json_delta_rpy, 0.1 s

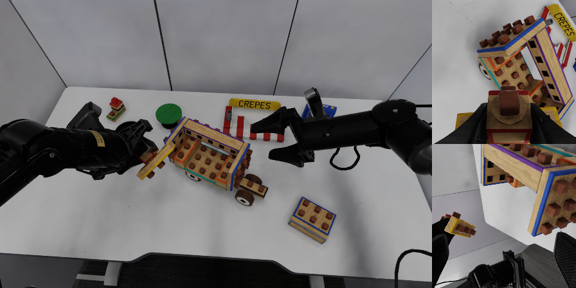R 333 -90 253, 13 85 -50, -11 -49 -86, 88. L 291 157 253, 50 -34 -80, 45 -69 57, 31. Camera 20 -8 695, 56 4 -83, 7 -100 0

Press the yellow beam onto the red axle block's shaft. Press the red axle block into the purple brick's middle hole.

{"right": {"position": {"x": -0.3, "y": -0.2, "z": -1.2}, "rotation": {"roll": -1.0, "pitch": -1.3, "yaw": 1.3}, "grip": 0.89}, "left": {"position": {"x": -2.4, "y": 8.1, "z": -0.2}, "rotation": {"roll": 2.0, "pitch": -0.6, "yaw": -0.7}, "grip": 0.00}}
